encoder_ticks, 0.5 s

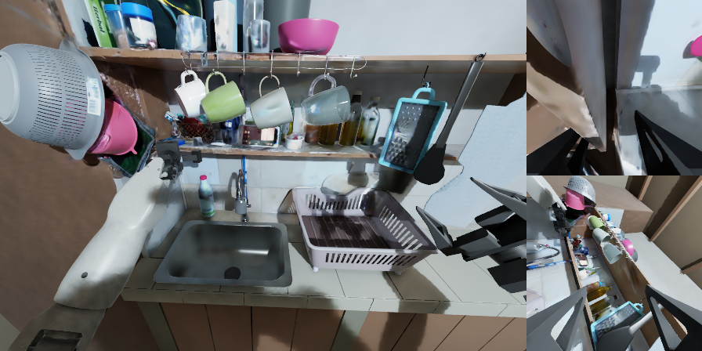R joints 18 -46 -25 133 11 30 3, 425 -267 562, 51 69 51, -27 -44 86, 89. L joints 40 33 -14 -91 -68 26 42, 817 407 503, 95 29 -9, -8 -2 -100, 62. Torso joints -380. Base. Camera 145 59 742, 90 0 -44, 1 -100 1
2249,1522,1765,3566,2178,2391,2081,89,2507,2422,1893,1010,1279,2342,2527,62,-380,0,0,2048

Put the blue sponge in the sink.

2249,1522,1765,3566,2178,2391,2081,89,2475,2432,1901,950,1275,2361,2554,62,-380,0,0,2048
